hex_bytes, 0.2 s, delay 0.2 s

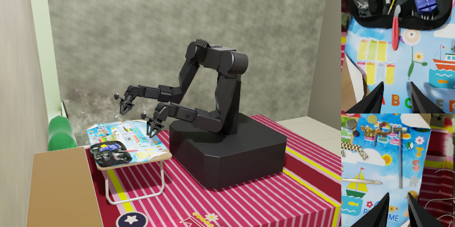R -325 713 1962, -43 86 -26, -51 1 86, 28. L -118 714 1601, -46 86 -21, -42 0 91, 39. Base. Camera 796, 0 34 94, 100 0 0

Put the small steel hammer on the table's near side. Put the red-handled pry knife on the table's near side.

800800800800800800B768008008008008008009B687E807808
